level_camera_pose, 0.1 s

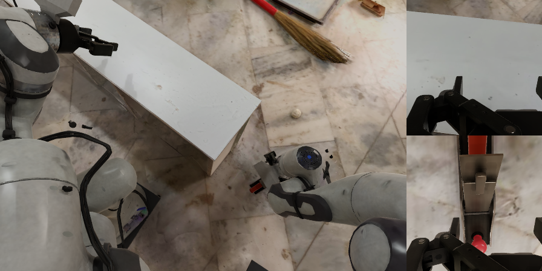R 291 973 166, 0 100 5, -48 -4 88, 88. L -274 526 455, 35 74 57, 85 0 -53, 88. Camera 1035, 0 95 32, 100 0 0
R573743291500600505452496588088 L431632364535574557585500447088

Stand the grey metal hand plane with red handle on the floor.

R573729286501600502451499587088
